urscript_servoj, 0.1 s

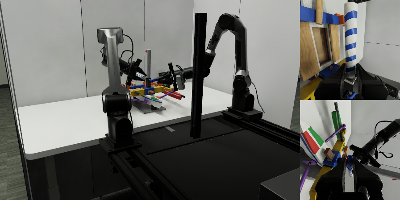R joints 30 100 -24 -32 -59 -88, 277 -34 163, 52 82 -23, 2 26 96, 10. L joints -16 120 -83 -71 60 25, 383 -6 159, -1 -86 -50, -1 -50 86, 19. Camera -816 626 453, 84 -46 -29, -49 -87 -1
servoj([0.5211, 1.7453, -0.4259, -0.5590, -1.0287, -1.5361]) # right
rq_move(229) # right
servoj([-0.2808, 2.0930, -1.4421, -1.2357, 1.0455, 0.4368]) # left
rq_move(208) # left

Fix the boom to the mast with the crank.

servoj([0.5036, 1.7535, -0.4522, -0.5859, -1.0172, -1.5166]) # right
rq_move(255) # right
rq_move(255) # left
